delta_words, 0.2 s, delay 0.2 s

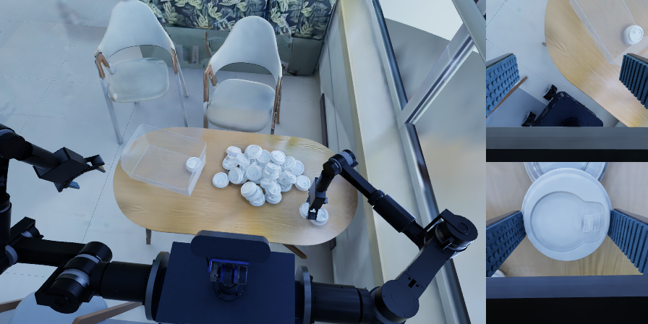R 323 1224 537, -1 100 0, -14 -1 -99, 73. L -478 869 487, 4 95 31, 81 -21 54, 84. Camera 1296, 2 84 54, 100 -3 0

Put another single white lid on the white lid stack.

R right 56 down 17 near 6 tipaway 0 close 4
